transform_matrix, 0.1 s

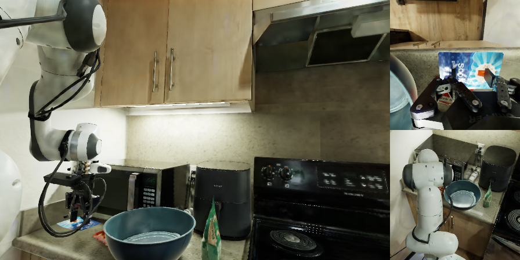R 475 331 102, -1 0 -100, 0 100 0, 60. Camera -25 -293 387, 93 37 8, 37 -93 4
matrix: -1.000 -0.003 -0.008 0.475 -0.003 1.000 0.005 0.331 0.008 0.005 -1.000 0.102; gripper: 0.060

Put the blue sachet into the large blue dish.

matrix: -0.999 0.039 -0.003 0.481 0.039 0.999 -0.006 0.303 0.003 -0.006 -1.000 0.186; gripper: 0.020
